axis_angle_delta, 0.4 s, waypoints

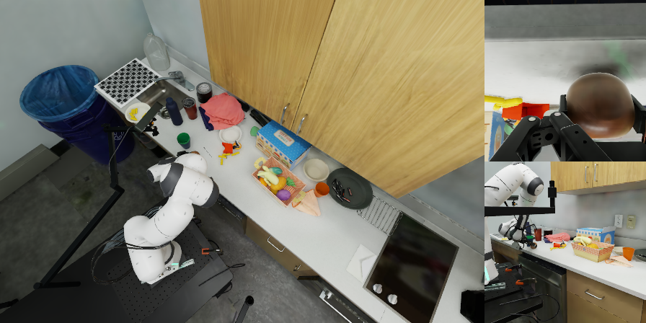R 442 384 29, 80 17 -58, -20 98 2, 61. Camera 222 -325 1277, 30 35 -89, 77 -64 1

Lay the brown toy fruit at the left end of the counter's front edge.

position: -0.4 -0.2 0.0; rotation: 0.02 1.00 0.08 1.4; gripper: 8.8
